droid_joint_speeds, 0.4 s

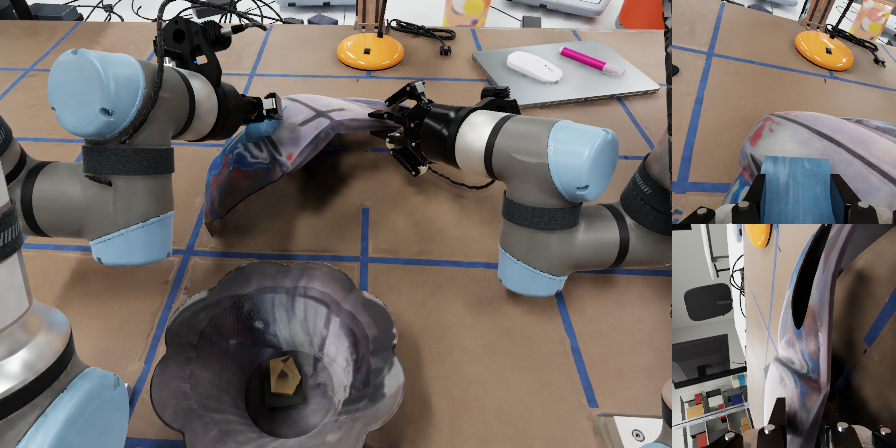R joints 99 -45 134 -246 -57 84, 507 -14 86, 67 66 -34, -33 -15 -93, 22. L joints -91 -117 -146 47 74 -11, 505 160 95, 78 -27 -57, -11 -95 30, 44. Camera -68 11 481, 68 5 -73, 6 -100 -1

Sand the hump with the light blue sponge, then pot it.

[0.00, 0.00, 0.00, 0.00, 0.00, 0.00, 1.00, 0.05, 0.27, -0.01, -0.27, -0.04, 0.03, 0.95]
